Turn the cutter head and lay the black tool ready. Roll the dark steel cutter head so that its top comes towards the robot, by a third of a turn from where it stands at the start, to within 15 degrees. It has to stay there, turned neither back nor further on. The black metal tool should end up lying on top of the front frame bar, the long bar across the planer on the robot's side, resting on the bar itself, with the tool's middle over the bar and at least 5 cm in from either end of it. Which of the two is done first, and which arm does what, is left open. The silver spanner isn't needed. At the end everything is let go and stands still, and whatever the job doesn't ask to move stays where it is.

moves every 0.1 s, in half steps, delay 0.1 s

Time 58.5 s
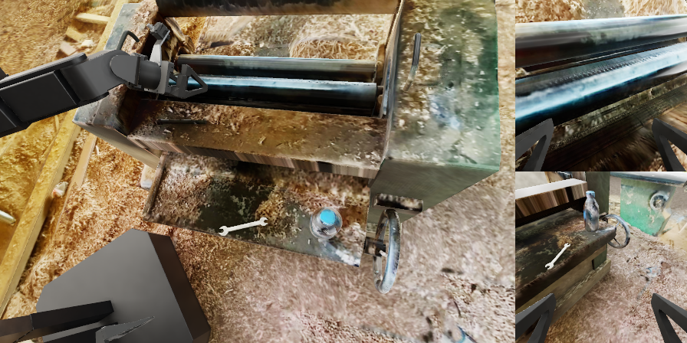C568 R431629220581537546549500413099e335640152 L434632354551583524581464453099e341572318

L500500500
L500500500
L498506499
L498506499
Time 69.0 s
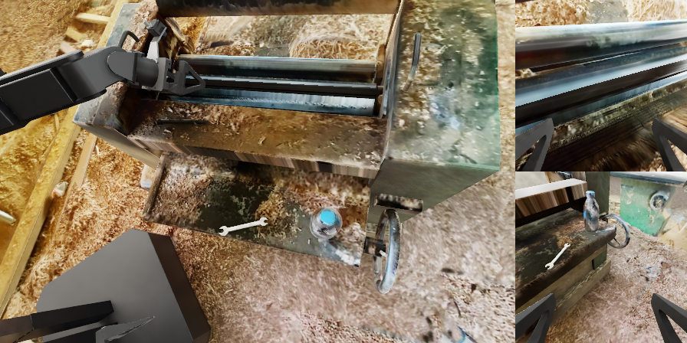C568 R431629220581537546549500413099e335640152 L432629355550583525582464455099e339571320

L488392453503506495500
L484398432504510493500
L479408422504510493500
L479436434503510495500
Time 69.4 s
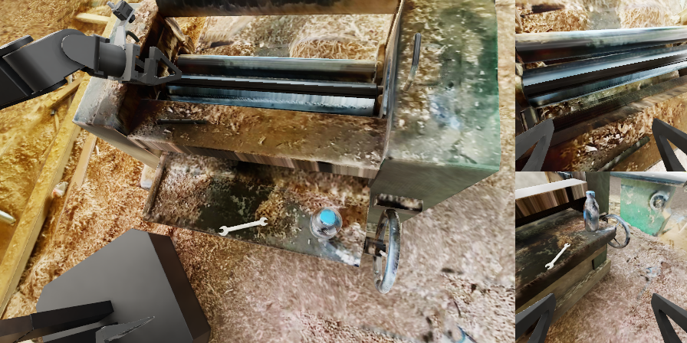C568 R431629220581537546549500413099e335640152 L426612349549583527583464457099e331569328

L488460451503510495500
L489478463501506498500
L489486472
L491490480
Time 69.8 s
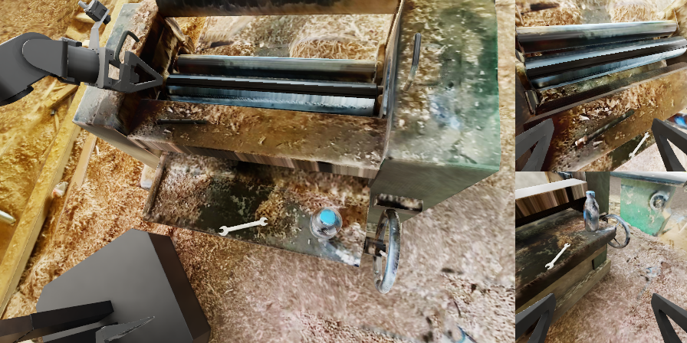C568 R431629220581537546549500413099e335640152 L423605341552582526581463454099e327568331

L491492483
L490492485
L491492483
L491492483
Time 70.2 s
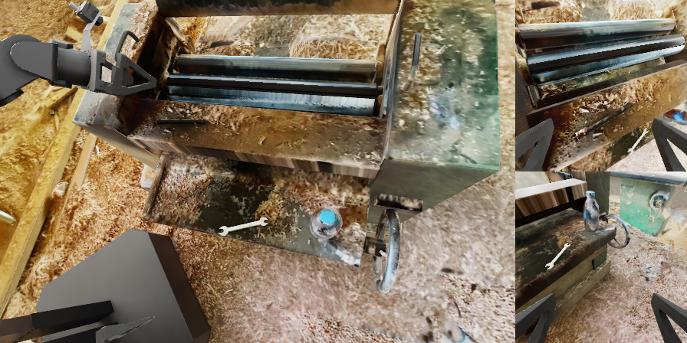C568 R431629220581537546549500413099e335640152 L421603339552581526581463454099e326568332

L495494485
L497496489
L499498495
L499500495
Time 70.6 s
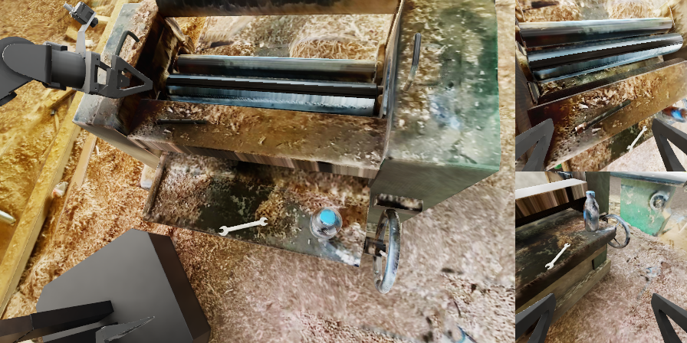C568 R431629220581537546549500413099e335640152 L420602337552581526580463453099e325568332

hold
hold
hold
hold
hold
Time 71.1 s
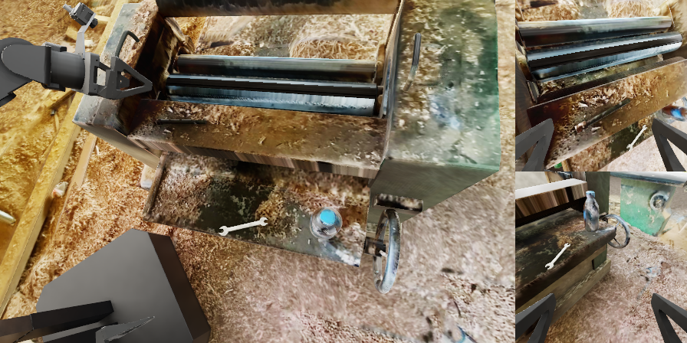C568 R431629220581537546549500413099e335640152 L420602337552581526580463453099e325568332

hold
hold
hold
hold
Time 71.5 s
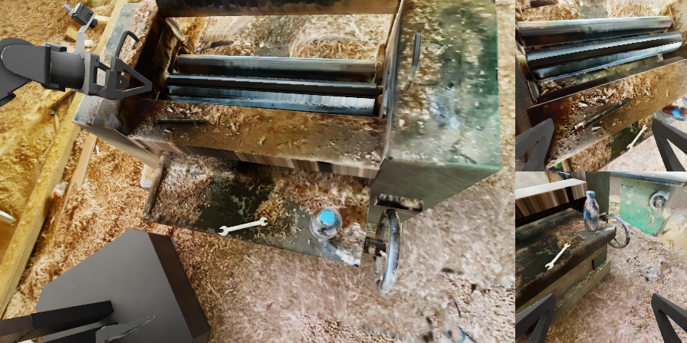C568 R431629220581537546549500413099e335640152 L420602337552581526580463453099e325568332

hold
hold
hold
hold
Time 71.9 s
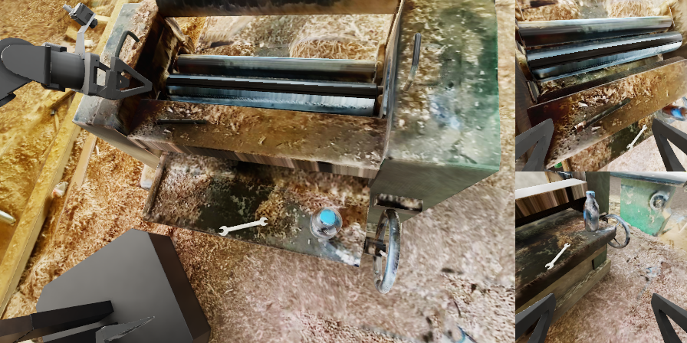C568 R431629220581537546549500413099e335640152 L420602337552581526580463453099e325568332

hold
hold
hold
hold
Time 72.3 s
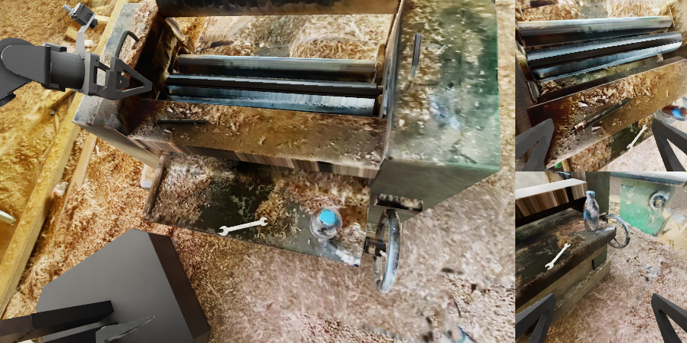C568 R431629220581537546549500413099e335640152 L420602337552581526580463453099e325568332

done
